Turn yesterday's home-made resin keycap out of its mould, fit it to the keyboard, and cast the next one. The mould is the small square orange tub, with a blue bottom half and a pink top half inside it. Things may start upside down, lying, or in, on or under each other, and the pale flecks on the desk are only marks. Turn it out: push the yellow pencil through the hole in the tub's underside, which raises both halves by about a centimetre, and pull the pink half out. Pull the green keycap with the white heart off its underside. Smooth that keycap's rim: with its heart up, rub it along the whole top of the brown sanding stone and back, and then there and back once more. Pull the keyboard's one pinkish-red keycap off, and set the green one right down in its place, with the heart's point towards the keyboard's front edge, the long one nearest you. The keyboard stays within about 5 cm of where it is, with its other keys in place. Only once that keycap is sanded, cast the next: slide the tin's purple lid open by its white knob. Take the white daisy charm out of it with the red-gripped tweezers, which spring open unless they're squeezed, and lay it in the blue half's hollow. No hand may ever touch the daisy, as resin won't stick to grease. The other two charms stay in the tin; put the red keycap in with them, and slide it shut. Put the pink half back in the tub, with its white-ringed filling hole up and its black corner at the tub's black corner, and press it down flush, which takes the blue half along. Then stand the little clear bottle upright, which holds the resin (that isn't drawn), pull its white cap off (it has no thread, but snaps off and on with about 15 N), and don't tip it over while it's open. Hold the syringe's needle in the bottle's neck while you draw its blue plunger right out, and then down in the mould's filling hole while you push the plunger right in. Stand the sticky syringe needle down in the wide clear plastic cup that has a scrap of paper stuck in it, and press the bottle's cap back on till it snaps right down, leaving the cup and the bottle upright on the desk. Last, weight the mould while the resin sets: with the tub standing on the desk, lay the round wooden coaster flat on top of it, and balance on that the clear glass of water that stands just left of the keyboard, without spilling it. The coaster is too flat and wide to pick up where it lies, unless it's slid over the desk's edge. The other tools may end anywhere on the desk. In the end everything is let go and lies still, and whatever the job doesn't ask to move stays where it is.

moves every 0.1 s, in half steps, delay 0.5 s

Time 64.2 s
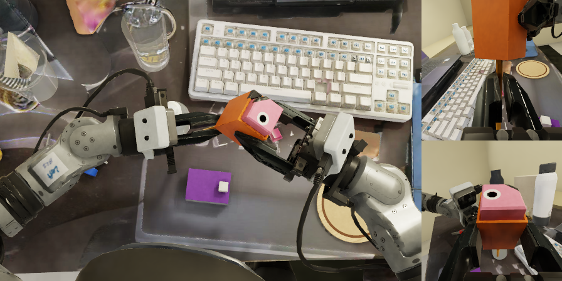C576 R510630290413490548547511587042e567630224 L506644291598508515513518403007e428631252

R500496500 L500504498
R500496500 L500504498
R500496500 L500504500
R500496500 L500506498
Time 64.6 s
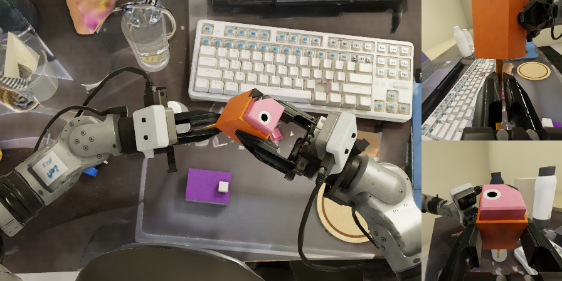C576 R510629290413488548547511588042e567630224 L506643292599507515514519403007e428631252

L500506498
L486532502
L473558506
L469566509
R503498504 L463560494497502523494
R503498504 L462550473498506539494
R503500504 L458548460498510551494
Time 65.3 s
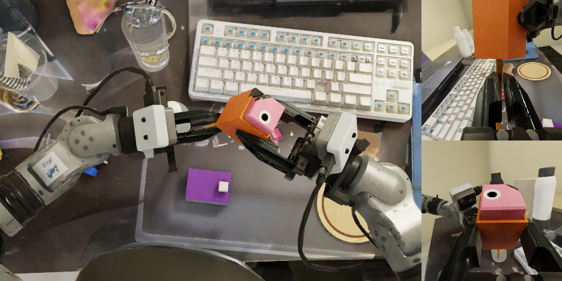C576 R510629290413488548547510588042e567630224 L506643292599506515514519403007e428631252

R503500504 L461544455496510551494
R503500504 L461542453495510549494
R503500504 L459542454495510549494
R505530505500494488490 L455542458496510551494
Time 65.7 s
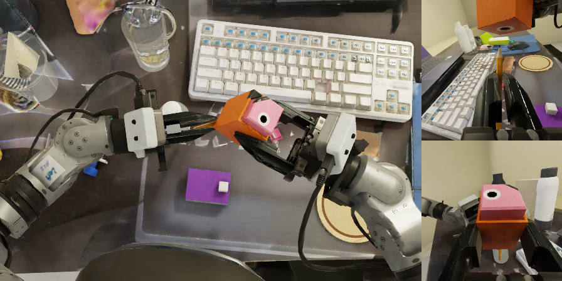C576 R509628289413487547546511588042e567630224 L501650293598510515513520403007e428632250

R505560507499486478490 L453542459496508551494e482458489
R506588511497480468490 L453542459496508551494e486464490
R508596511497478466490 L450538461500508551494
R507598509497478466490 L446538466500508553494
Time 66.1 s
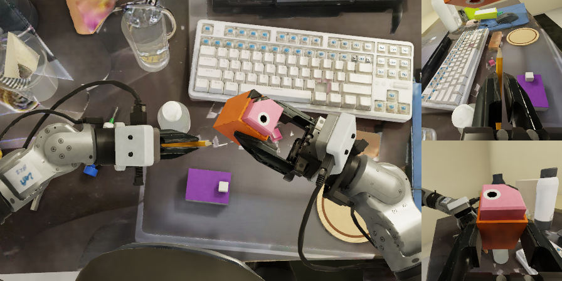C576 R509628289413487547546511588042e567630225 L494655286592537510501523403007e421622249

R509598509497478466490 L446540464500508553494
R511598508495478464490 L446546462498508553494
R511596508495478464490 L441548460496506553494
R511568504496486474490 L454538475498502539494
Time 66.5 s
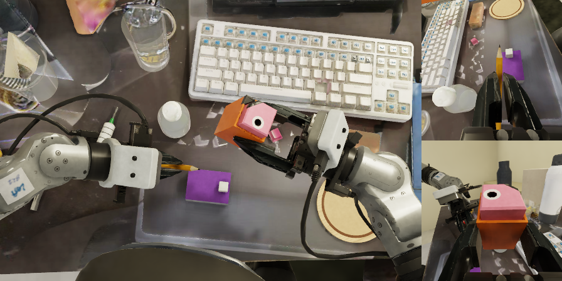C576 R509635290408495539539507592042e566631228 L489659280581558504490521403007e418615248

R510562502497490480490 L456544476497502535494
R511556504500492484490 L459548480497502533494
R509554509500492484490 L461548480499502531494
R511546504498496486490 L463542483498500527494
